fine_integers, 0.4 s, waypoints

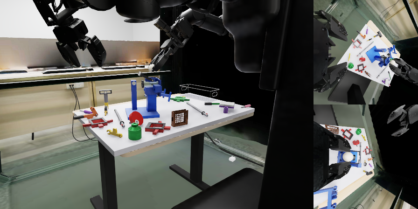R 409 148 218, 15 65 -75, 96 -28 -5, 38. L 298 472 247, 24 -45 -86, -84 -54 4, 82. Camera -407 690 313, 79 -55 -26, -57 -82 0
40879,14792,21813,-20661,-15280,-7446,3771,29834,47185,24742,24456,-13233,6360,8240

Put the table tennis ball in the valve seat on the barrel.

40669,15551,21608,-20631,-15323,-7420,0,29813,47201,24751,24481,-13236,6270,8240
